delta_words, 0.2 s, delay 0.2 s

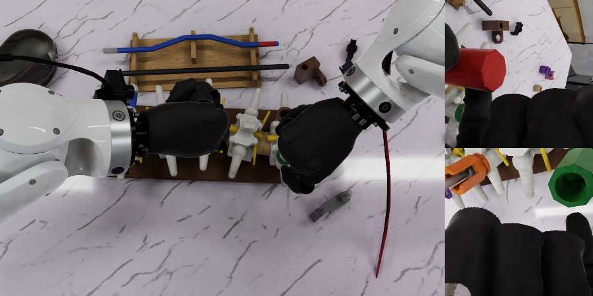R 103 582 208, 2 100 9, 89 -6 46, 43, tips -26 -113 211, -14 -166 206, -24 -125 103, -9 -127 94, 10 -120 89. L -40 520 260, 1 77 64, 100 1 -3, 18, tips 0 146 193, 2 164 186, -15 136 94, 0 135 82, 16 127 79. Camera 700, -2 93 36, 100 2 0

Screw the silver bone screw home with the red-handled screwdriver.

R right 0 open 2t500500500i500501500 L down 3 near 4 ccw 10 close 18t500500500i500500500
